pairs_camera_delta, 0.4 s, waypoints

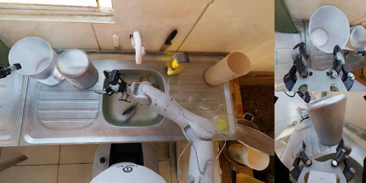R -198 -52 770, -97 -25 1, 22 -86 46, 115. L -540 -104 627, 15 -46 88, 98 -5 -19, 86. Camera 866, 8 -21 -97

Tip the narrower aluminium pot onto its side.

R: position x=-4 y=-40 z=+11 rotation rx=+14.5 ry=+1.1 rz=-2.2 grip=-1 | L: position x=+65 y=+76 z=+42 rotation rx=+23.5 ry=+11.2 rz=+11.8 grip=+28
